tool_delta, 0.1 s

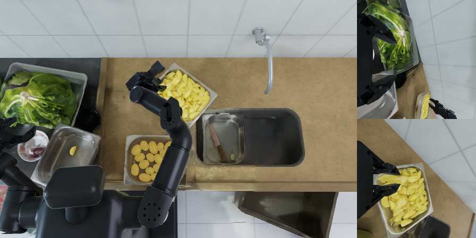R -95 1216 526, 41 86 29, 58 0 -82, 31. L -742 1129 297, 32 57 76, 91 4 -41, 103. Camera 1548, 0 96 26, 100 0 0

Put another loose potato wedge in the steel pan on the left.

R490502491504500496496
